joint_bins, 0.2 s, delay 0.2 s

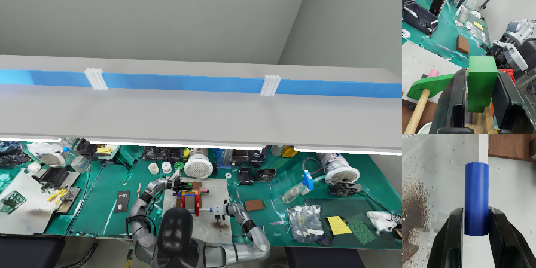R joints -30 -84 35 -15 21 -1 51, 232 -163 72, 15 53 -84, 97 9 22, 19. L joints -67 48 -38 17 -75 40 -54, 313 -1 188, 2 -99 -13, -84 -9 53, 20. Camera -48 -66 1090, 64 3 -76, 7 -100 2

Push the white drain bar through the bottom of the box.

126 129 129 123 128 135 127 0 128 128 128 128 128 128 128 0
